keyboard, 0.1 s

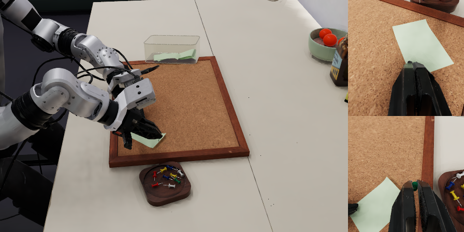R -39 508 555, 76 63 18, 24 0 -97, 5. L -78 548 636, 50 51 -70, -82 1 -57, 0. Camera 571, -1 64 77, 100 1 0

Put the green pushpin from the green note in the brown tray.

R> s11 e3 j2 x4 L> r2 s1
